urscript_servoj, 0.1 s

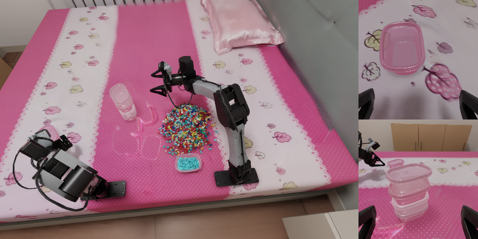R joints 24 120 89 15 -62 -16, 437 44 295, 6 99 -13, 100 -6 3, 97. L joints 57 67 23 6 21 15, 221 546 151, 69 43 -58, 53 -85 1, 97. Camera -183 -38 919, 53 -3 -85, -9 -100 -2
servoj([0.4129, 2.0983, 1.5620, 0.2577, -1.0761, -0.2806]) # right
rq_move(2) # right
servoj([1.0017, 1.1750, 0.4061, 0.0992, 0.3660, 0.2634]) # left
rq_move(3) # left

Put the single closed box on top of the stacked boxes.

servoj([0.3907, 2.1983, 1.6841, 0.1283, -1.2102, -0.3571]) # right
rq_move(0) # right
servoj([0.9891, 1.2099, 0.3807, 0.1858, 0.2991, 0.2134]) # left
rq_move(1) # left
